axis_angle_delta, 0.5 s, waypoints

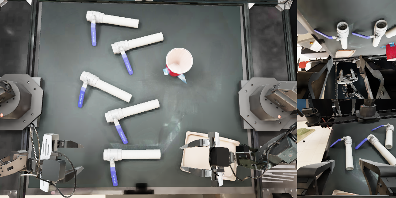R -188 -130 152, -4 89 -45, 99 0 -10, 51. L -187 189 149, 5 -75 -66, 100 0 7, 54. Camera -116 6 863, 15 -3 -99, 0 -100 4

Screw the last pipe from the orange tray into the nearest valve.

right position: 0.0 -0.4 -0.3; rotation: -0.62 -0.42 0.66 0.9; gripper: 5.2
left position: -0.1 -0.1 0.0; rotation: -0.96 0.23 0.15 0.2; gripper: 5.5
